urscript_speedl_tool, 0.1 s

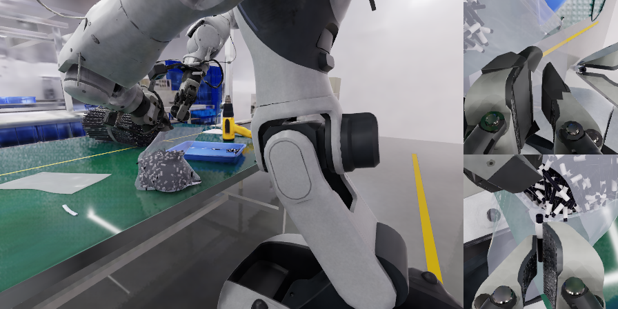R -155 76 693, -27 88 -38, -53 20 83, 3. L -185 91 655, 27 50 82, 17 -86 47, 0. Camera 273, 0 26 96, 100 0 0

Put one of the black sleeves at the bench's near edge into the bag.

speedl(in_tool([-0.001, 0.002, -0.005, -0.02, 0.02, -0.01]), a=5) # right
rq_move(215) # right
speedl(in_tool([0.000, 0.000, 0.000, 0.00, 0.00, 0.00]), a=5) # left
rq_move(255) # left
